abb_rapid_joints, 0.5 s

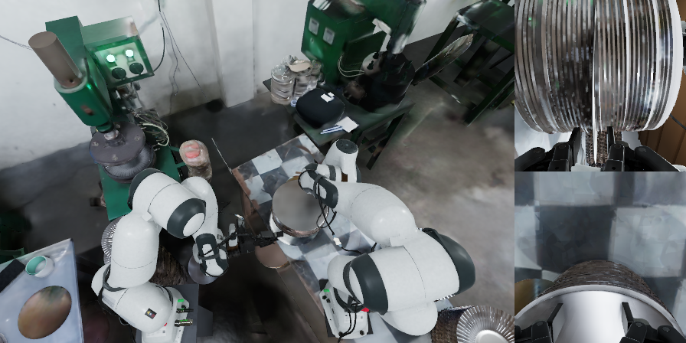R joints -18 -22 26 -158 21 136 56, 371 -293 149, 0 7 -100, -90 -43 -3, 65. L joints -35 32 -9 -154 -141 89 96, 228 -121 79, 16 -99 -1, 1 0 100, 33. Camera -123 -8 1211, 51 -3 -86, -6 -100 0
T_ROB_R: MoveAbsJ [-17.5,-22.3,26.5,-157.6,21.0,135.9,56.1], vmax, fine, tool0;
T_ROB_R: g_MoveTo 65.2;
T_ROB_L: MoveAbsJ [-35.0,32.0,-9.1,-153.9,-141.1,89.3,96.4], vmax, fine, tool0;
T_ROB_L: g_MoveTo 33.1;

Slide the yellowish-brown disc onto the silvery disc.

T_ROB_R: MoveAbsJ [-17.2,-20.5,26.4,-159.4,21.5,137.1,54.5], vmax, fine, tool0;
T_ROB_R: g_MoveTo 64.7;
T_ROB_L: MoveAbsJ [-34.9,31.2,-9.0,-154.6,-141.1,89.0,96.6], vmax, fine, tool0;
T_ROB_L: g_MoveTo 33.7;
